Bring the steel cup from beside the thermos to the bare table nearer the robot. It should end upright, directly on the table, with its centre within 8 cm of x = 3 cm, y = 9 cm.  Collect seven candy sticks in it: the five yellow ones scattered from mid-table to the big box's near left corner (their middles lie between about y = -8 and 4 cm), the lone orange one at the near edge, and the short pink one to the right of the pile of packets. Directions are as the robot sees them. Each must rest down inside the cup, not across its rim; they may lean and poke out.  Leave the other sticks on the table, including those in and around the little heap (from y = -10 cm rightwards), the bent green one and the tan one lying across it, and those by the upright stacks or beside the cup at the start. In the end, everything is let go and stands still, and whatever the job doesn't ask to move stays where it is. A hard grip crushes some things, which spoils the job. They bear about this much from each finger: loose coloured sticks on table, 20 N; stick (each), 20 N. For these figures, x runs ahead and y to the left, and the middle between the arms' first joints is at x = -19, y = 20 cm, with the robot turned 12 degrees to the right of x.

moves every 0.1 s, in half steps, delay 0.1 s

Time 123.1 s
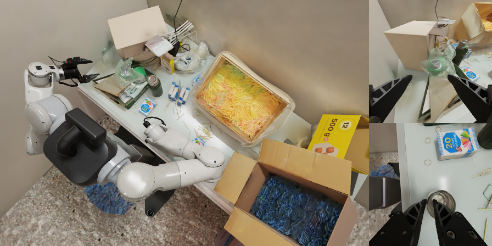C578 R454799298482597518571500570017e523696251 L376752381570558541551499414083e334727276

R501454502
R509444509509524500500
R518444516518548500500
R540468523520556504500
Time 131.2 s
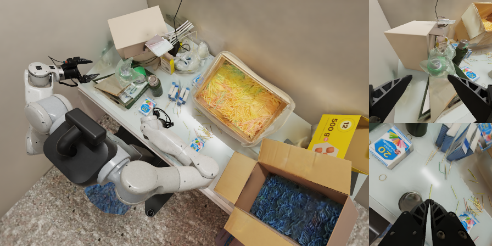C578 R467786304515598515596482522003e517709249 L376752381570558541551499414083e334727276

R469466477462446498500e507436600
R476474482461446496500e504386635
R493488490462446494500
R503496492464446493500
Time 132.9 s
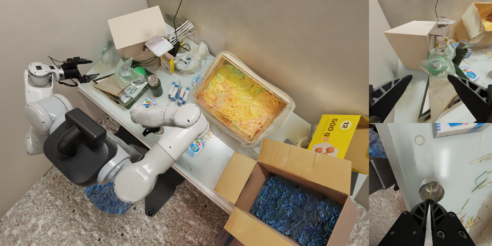C578 R460792298517597485570499572005e504677290 L376752381570558541551499414083e334727276

R500486500500500500505e483460517
R500472500e478440519
R534472511517502512507
R559484512532508525507
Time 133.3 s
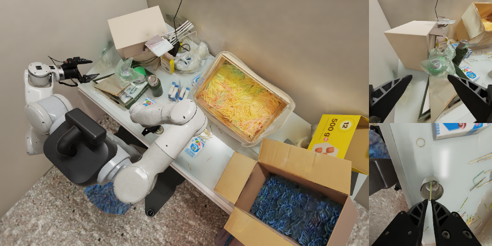C578 R462789300512599490570499572012e507671286 L376752381570558541551499414083e334727276

R590504509536512530505e598468370
R603520512534510530500e579478366
R620530512533510529500
R624536515535512528500
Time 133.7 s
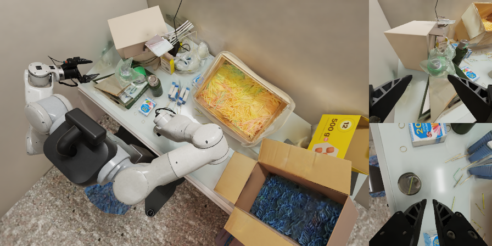C578 R481791304489598517575497566017e522668263 L376752381570558541551499414083e334727276

R609544511535512528500
R595550509535512528500e520554411
R562552500533512529500e513570428
R541548498534512530500
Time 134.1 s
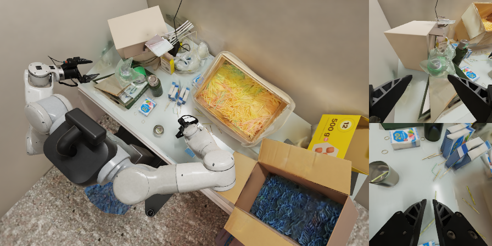C578 R498799308471585544580496560017e527675245 L376752381570558541551499414083e334727276

R518540496534510530500
R514536491533512529500
R503524492519506517500
R504516489
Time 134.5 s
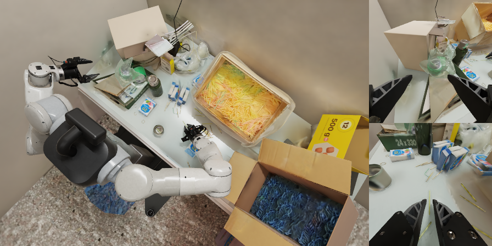C578 R501805308460567563584499554017e527686240 L376752381570558541551499414083e334727276

hold
hold
hold
R500510500
R501518502
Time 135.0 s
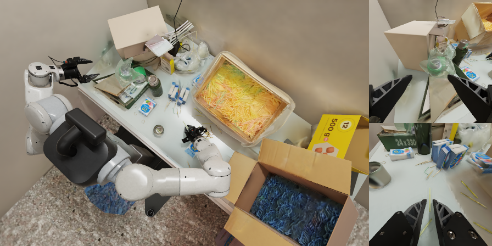C578 R501806308460567563584499555017e527688240 L376752381570558541551499414083e334727276

R500518500
R499512498
R500506500498502501488
R502506499498502501488
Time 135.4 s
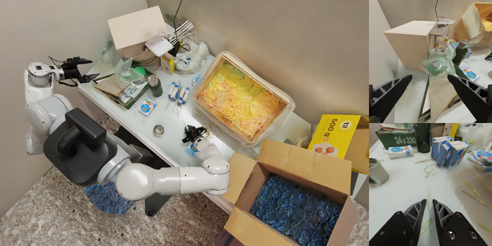C578 R501808309460566563584499554011e526690241 L376752381570558541551499414083e334727276

R501504497497500499494
R502504495
R497494495
R490482493
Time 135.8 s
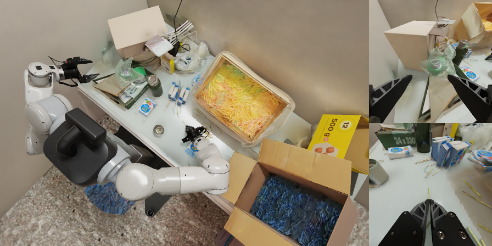C578 R501808308460567562584500555003e526689241 L376752381570558541551499414083e334727276

R476470496
R466464498
R475476498e502488477
R492490502e499498485
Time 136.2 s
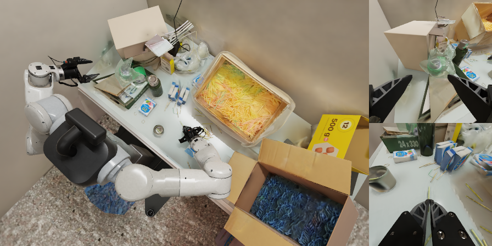C578 R496802307460567562584500555003e527686238 L376752381570558541551499414083e334727276

hold
hold
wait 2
R480486494
R459474493
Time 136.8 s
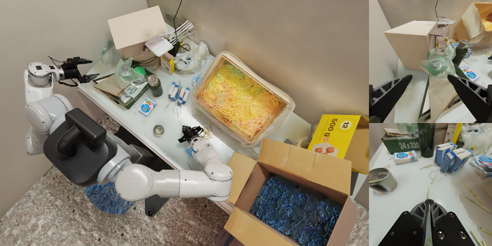C578 R495802307460568562584500554003e527684236 L376752381570558541551499414083e334727276

R434454491480500485500
R421444486457498469500
R398420495452496467500e503452530
R394420490450494468500e498476567
